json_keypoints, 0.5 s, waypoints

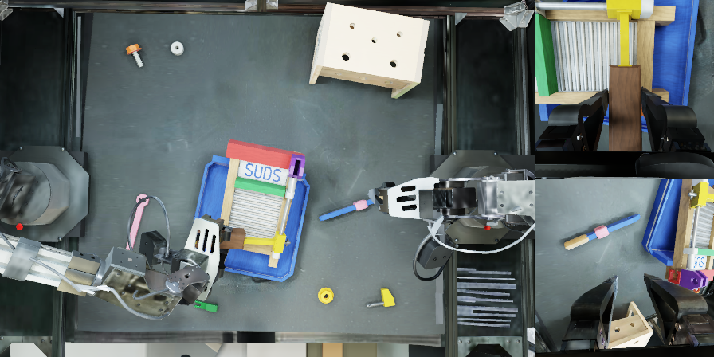R 5 -224 158, 1 38 -92, -8 92 38, 32. L -87 66 103, 29 -27 -92, -92 17 -34, 36. Camera -4 -1 859, 5 -2 -100, 1 -100 2
{"right": {"points": [4.0, -270.6, 268.5, 7.1, -248.6, 147.7, 3.1, -200.4, 167.7]}, "left": {"points": [-121.5, 98.2, 213.6, -112.8, 70.6, 93.9, -61.4, 60.9, 112.8]}}

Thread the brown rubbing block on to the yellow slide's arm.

{"right": {"points": [4.0, -270.7, 268.3, 6.9, -248.3, 147.7, 3.0, -201.0, 167.3]}, "left": {"points": [-121.6, 83.9, 210.7, -96.9, 52.5, 97.1, -78.4, 49.0, 103.9]}}
